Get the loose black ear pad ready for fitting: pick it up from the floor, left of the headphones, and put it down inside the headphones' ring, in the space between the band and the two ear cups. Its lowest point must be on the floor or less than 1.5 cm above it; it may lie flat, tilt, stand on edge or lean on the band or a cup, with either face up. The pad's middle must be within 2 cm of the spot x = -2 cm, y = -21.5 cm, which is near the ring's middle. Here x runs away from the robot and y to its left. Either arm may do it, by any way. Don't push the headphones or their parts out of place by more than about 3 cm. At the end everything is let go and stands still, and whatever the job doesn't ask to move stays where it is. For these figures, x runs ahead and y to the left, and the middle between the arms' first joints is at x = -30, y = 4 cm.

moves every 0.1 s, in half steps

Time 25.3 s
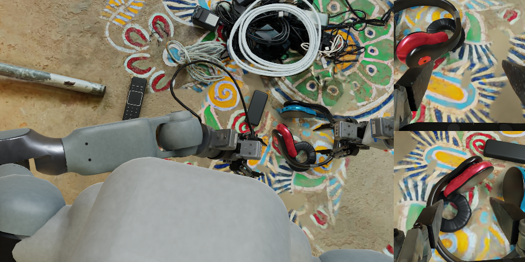C581 R574821295436577502504500600054e615717217 L543817282570571489489495401075e405738270

R501484498e514480499 L487496499
R503488497500498500521e515480501 L491498496
R506488499500498500521 L493498498
R506486501502500500515 L493500498
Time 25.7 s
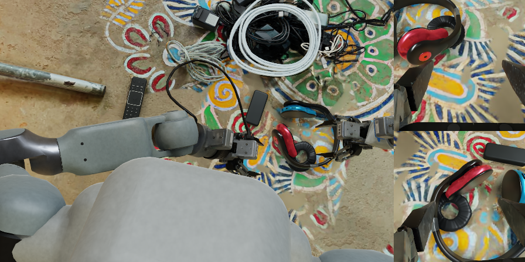C581 R574818294436576502503500600071e617714216 L540816282570571489489495401075e403737270

R506488501500500500505 L493498498
R506488499 L491500498e492492508
R506488501 L491498498e492492510
R507490502 L494500499
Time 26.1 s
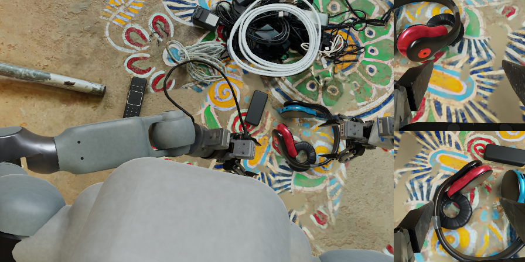C581 R575815294436577501503501600075e618712216 L539816282570570489489495401075e402736271

R502496501
hold
hold
hold
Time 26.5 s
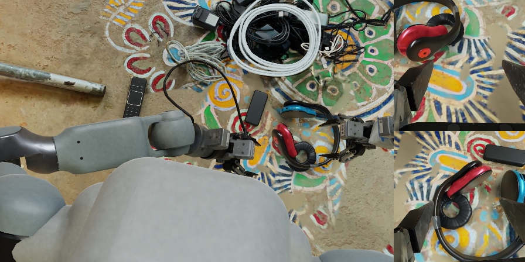C581 R575815294436577501503501600075e618712216 L539816282570570489489495401075e402735271

hold
hold
hold
hold
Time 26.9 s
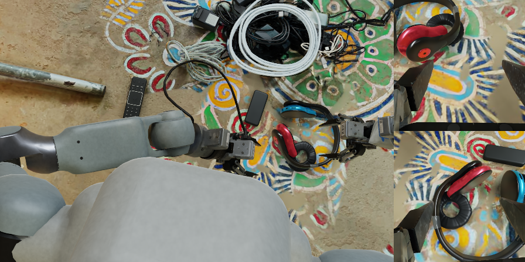C581 R575815294436576502503501600075e618712216 L539816282570570489489495401075e401735271

hold
hold
hold
hold
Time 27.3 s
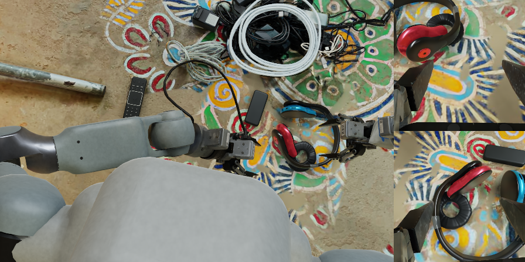C581 R575815294436576502503500600075e618712216 L539816282570570489489495401075e401735271

done
